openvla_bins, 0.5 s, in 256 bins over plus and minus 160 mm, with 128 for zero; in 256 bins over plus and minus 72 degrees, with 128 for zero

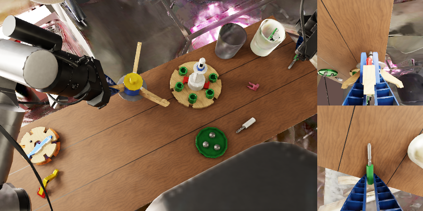R 436 -166 828, 0 34 94, -77 -60 22, 13. L -112 -47 703, 44 9 89, -40 -87 29, 10. Camera 878, 0 -36 -93

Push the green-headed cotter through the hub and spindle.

122 136 103 127 126 126 0 128 134 114 127 133 136 0
